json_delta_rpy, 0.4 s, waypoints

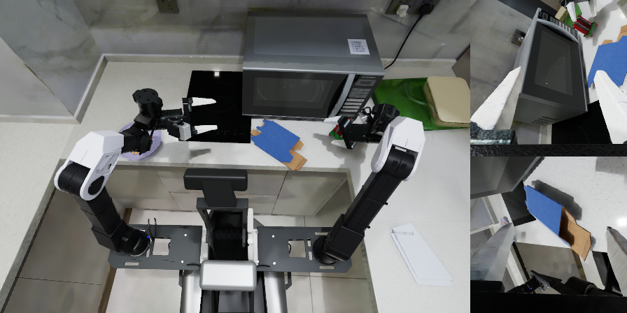R 398 -357 123, 48 61 -63, -38 -50 -78, 97. L 329 67 294, 23 -97 -12, -47 0 -88, 77. Camera -147 -36 888, 49 3 -87, 4 -100 -2

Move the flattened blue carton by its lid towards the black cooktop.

{"right": {"position": {"x": -11.7, "y": 25.0, "z": -7.7}, "rotation": {"roll": -10.1, "pitch": -8.3, "yaw": 12.3}, "grip": 0.97}, "left": {"position": {"x": 0.0, "y": -0.1, "z": 0.1}}}
